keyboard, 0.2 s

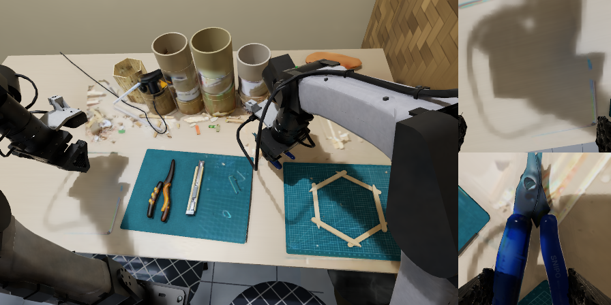R 73 528 309, -13 99 9, 79 5 61, 53. L -396 458 258, 0 100 -2, 95 -1 -30, 93. Camera 572, -7 86 50, 100 8 0

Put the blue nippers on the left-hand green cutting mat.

R> a35 r2 s34 e10 l1 x40 L> d1 s1
